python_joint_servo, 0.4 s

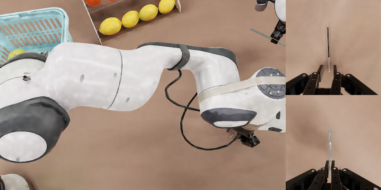R joints 33 21 -12 -118 8 140 -40, 543 -304 99, -1 0 -100, 84 -55 -1, 8. L joints -54 60 -26 -71 27 123 -28, 242 -170 20, -1 2 -100, -83 -56 0, 30. Camera 7 -2 851, 39 14 -91, 8 -99 -12
right.servo_j([0.583, 0.372, -0.204, -2.067, 0.139, 2.440, -0.690])
right.gripper.move(0.008)
left.servo_j([-0.938, 1.045, -0.462, -1.234, 0.471, 2.142, -0.483])
left.gripper.move(0.030)

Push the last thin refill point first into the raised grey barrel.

right.servo_j([0.583, 0.372, -0.204, -2.067, 0.139, 2.438, -0.690])
right.gripper.move(0.000)
left.servo_j([-0.950, 1.073, -0.450, -1.205, 0.475, 2.159, -0.504])
